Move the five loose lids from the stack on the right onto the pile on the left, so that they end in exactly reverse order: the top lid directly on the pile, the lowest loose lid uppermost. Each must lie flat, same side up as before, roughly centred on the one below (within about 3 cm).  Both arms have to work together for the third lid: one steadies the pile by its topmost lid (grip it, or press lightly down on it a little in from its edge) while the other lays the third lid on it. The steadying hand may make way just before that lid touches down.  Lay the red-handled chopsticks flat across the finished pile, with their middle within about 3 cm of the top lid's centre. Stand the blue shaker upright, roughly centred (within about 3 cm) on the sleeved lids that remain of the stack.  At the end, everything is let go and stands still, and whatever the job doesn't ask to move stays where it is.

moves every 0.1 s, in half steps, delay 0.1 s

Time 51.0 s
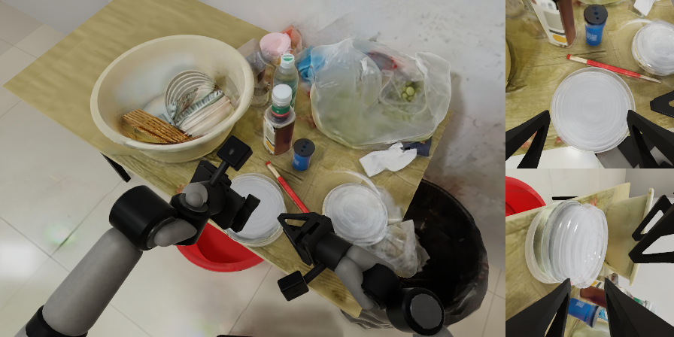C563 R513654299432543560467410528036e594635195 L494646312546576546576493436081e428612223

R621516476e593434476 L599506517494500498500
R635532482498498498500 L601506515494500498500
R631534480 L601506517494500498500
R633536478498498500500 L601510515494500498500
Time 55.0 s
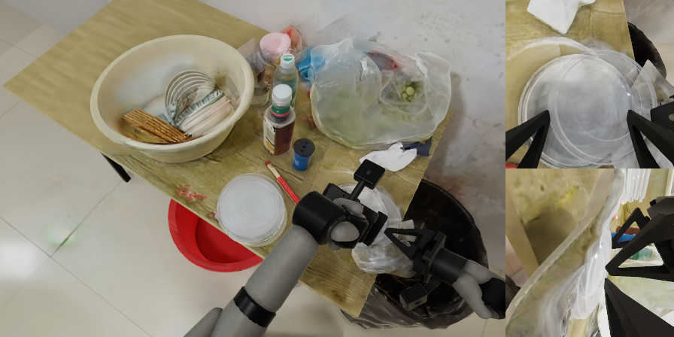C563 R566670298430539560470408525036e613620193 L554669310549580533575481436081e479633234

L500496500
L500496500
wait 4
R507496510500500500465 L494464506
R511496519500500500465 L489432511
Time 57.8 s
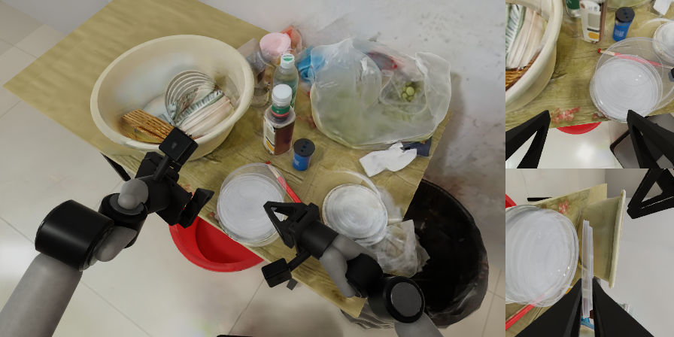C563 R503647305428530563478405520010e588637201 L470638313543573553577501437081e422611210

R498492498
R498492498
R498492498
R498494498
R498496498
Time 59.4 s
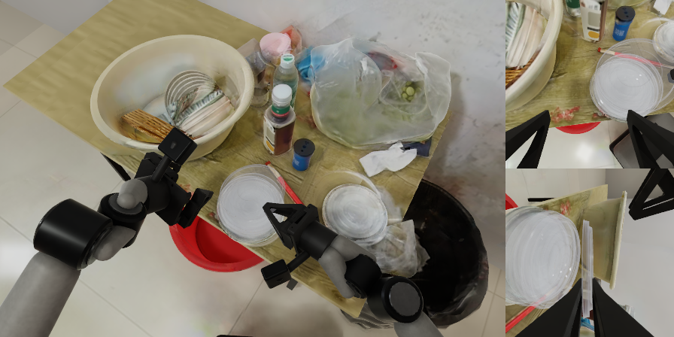C563 R502647304428529562478404519010e588637202 L470638313543573553578500437081e421610210

R502502502500500500528
R510524504489500488522
R518546503477500475500
R533534488483500481500
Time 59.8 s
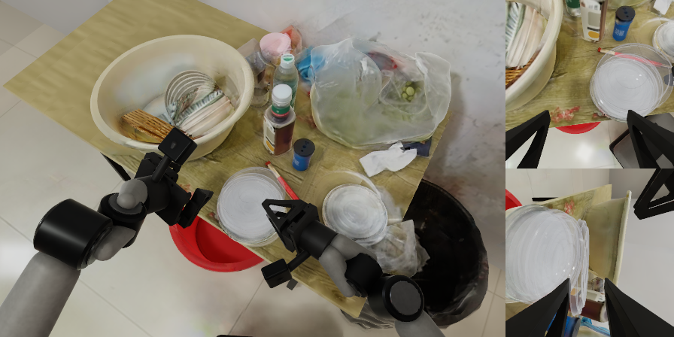C563 R503650305429536561473407523036e589636202 L470638313543573553578500437081e421610210

R543512470494500494500
R551498480486510511500
R548498496475520521500e521492471
R539502520467528530500e497502484
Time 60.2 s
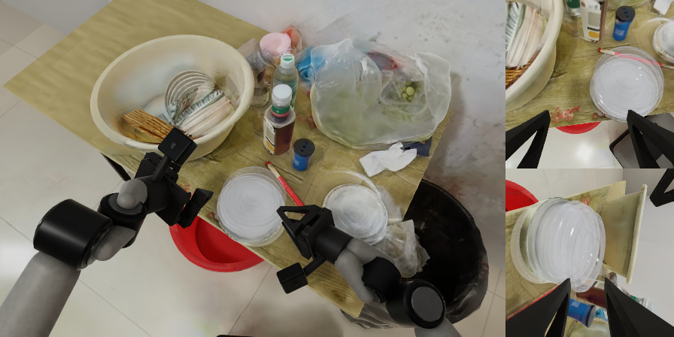C563 R511651302432541560474409533036e594634199 L470638313543573553578500437081e421610210

R532512535464530534500
R528520543460532536500
R526522545460532536500
R524518547462532538500
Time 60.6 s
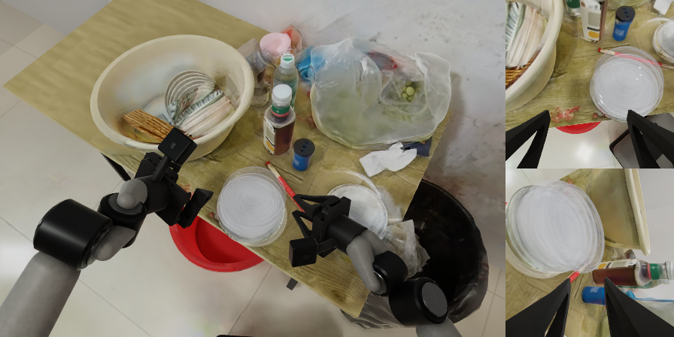C563 R517652309435541564504418557036e590637198 L470638313543573553578500437081e421610210

R524520547462534538500
R524522547460534538500
R522520545462532538500
R524518547462532538500
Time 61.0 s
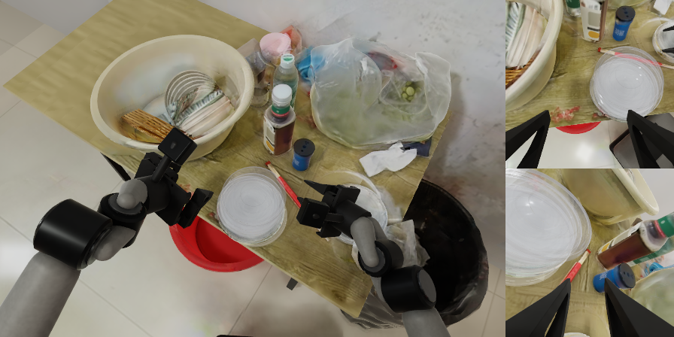C563 R522655318440542568537440571036e580641200 L470638313543573553578500437081e421610210

R524518545462532540500e447508529
R522516545462532540500e448504535
R524514547462532538500
R522506551466532538500
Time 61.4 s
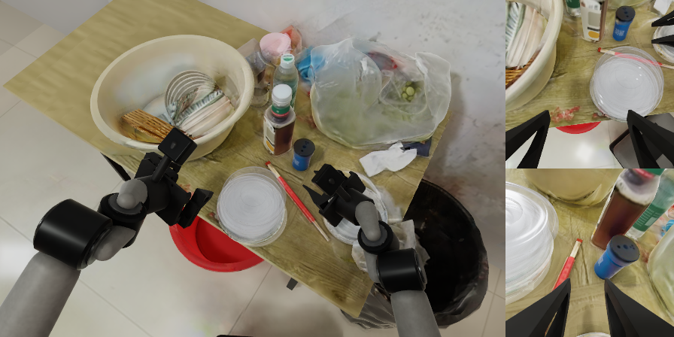C563 R528660327444546569566474571036e569643205 L470638313543573553578500437081e421610210

R518506549468530536500
R507504528481516523500
R500498510494504508500
hold
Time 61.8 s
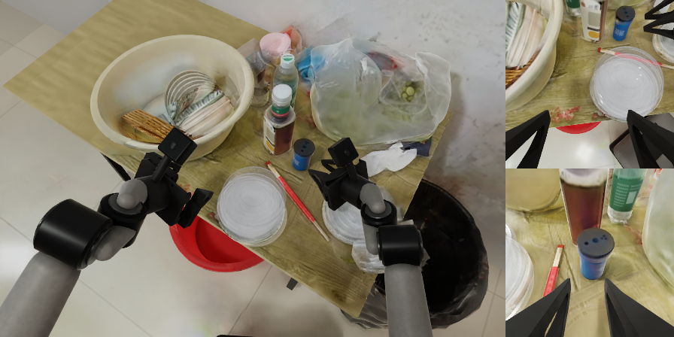C563 R531661334447548570579499561036e560642212 L470638313543573553578500437081e421610210

hold
hold
hold
hold
hold
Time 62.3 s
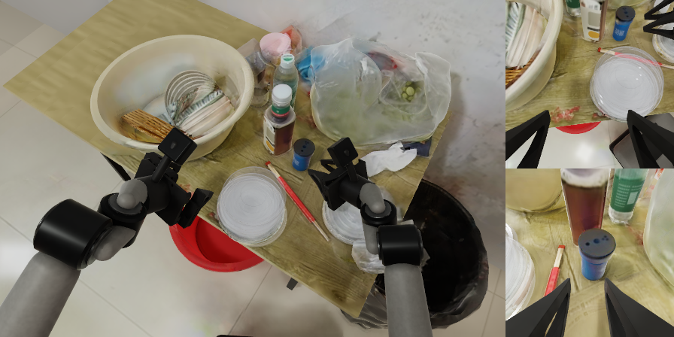C563 R531662334447548569579499561036e560642212 L470638313543573553578500437081e421610210

hold
hold
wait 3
R491506514500500502533
R483512529500500502533
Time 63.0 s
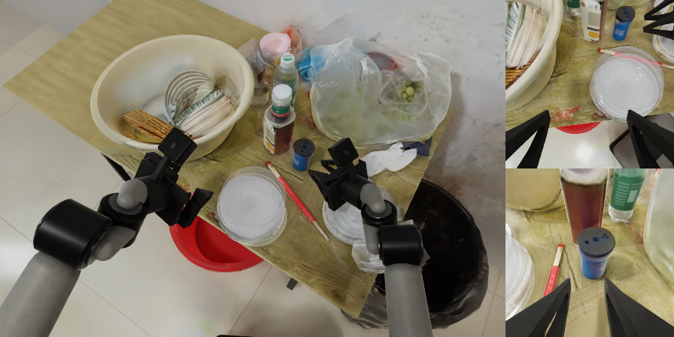C563 R531663334446549569579500562042e560642213 L470638313543573553578500437081e421610210

R476518547500502500519
R473514563
R475512557
R480506547
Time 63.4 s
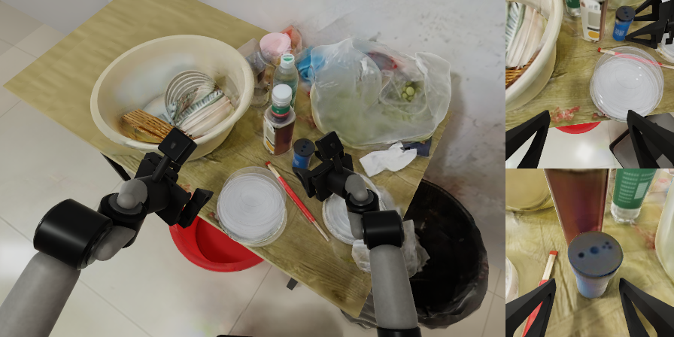C563 R525669342446549568579501562068e557639220 L470638313543573553578500437081e421610210

R491498528
R499492512
R502492506
R504492504
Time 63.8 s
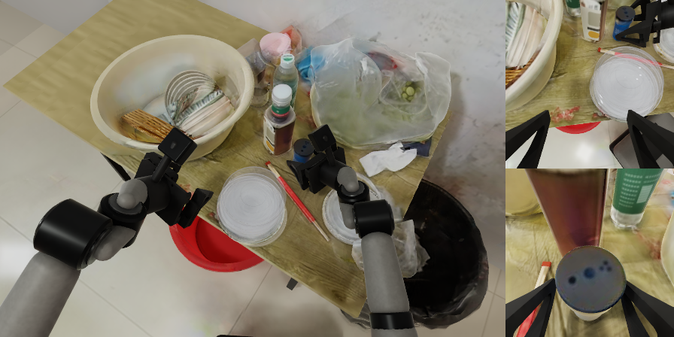C563 R523670346446549568579501561068e555637224 L470638313543573553578500437081e421610210

R504492504
R504492504
R502494504
R500494502
R500494502
R500496500
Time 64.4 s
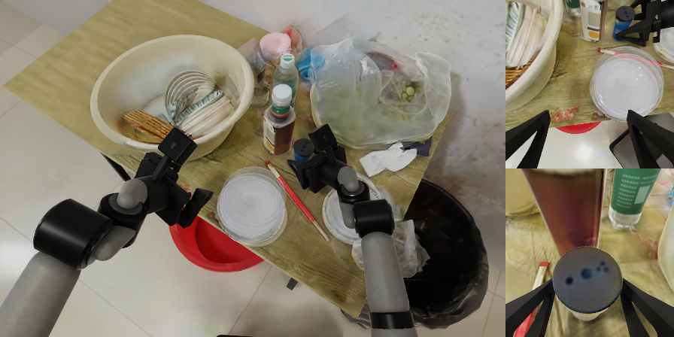C563 R524670347446549569579501561068e555637225 L470638313543573553578500437081e421610210

R500496500
R500496502
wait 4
R500498500500500500467
R500498500500500500467
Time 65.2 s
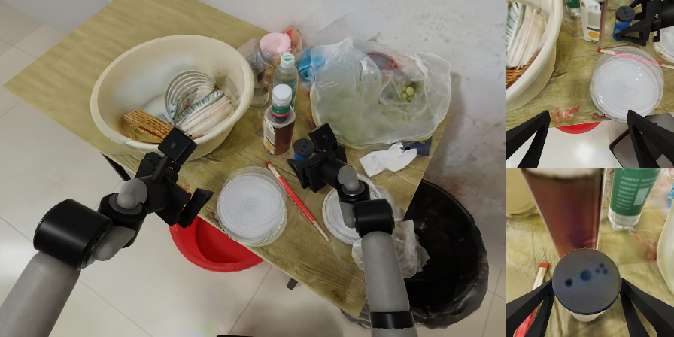C563 R524670347447549569579500561061e555637225 L470638313543573553578500437081e421610210

R500500498500500500480
R500498498500500500490
R500498500500500500490
R500498500500500500490
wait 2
R502466494
R506434490
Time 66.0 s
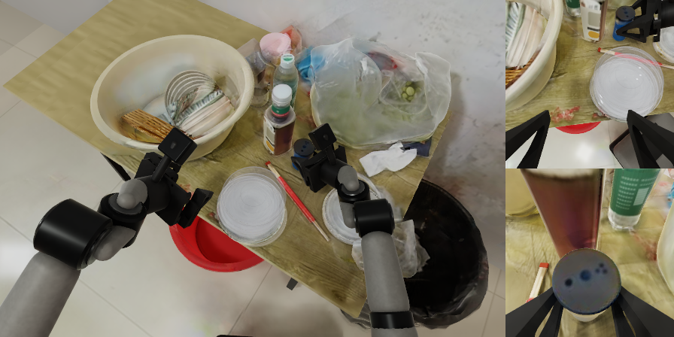C563 R524669347447549569580501560046e556637224 L470638313543573553578500437081e421610210

R528428463
R553452431
R572496405
R577526394494498500490
